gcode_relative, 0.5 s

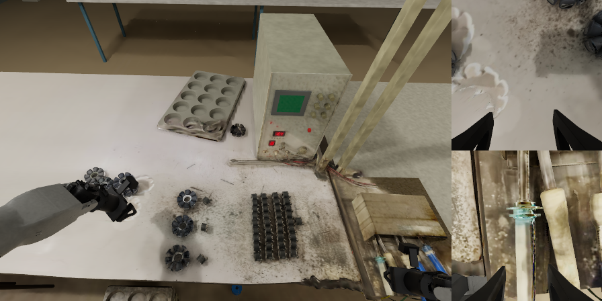R 315 -482 54, 37 -4 -93, -11 -99 0, 39. L 518 410 106, 28 -25 -93, -67 -74 0, 55. Base. Camera 155 59 861, 65 0 -76, 1 -100 0

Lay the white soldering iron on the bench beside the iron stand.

T1 G91 G1 X8.6 Y1.3 Z-24.7 A0.1 B0.0 C0.4 S39.7
T2 G91 G1 X0.0 Y0.0 Z0.0 A0.0 B0.0 C0.0 S55.4
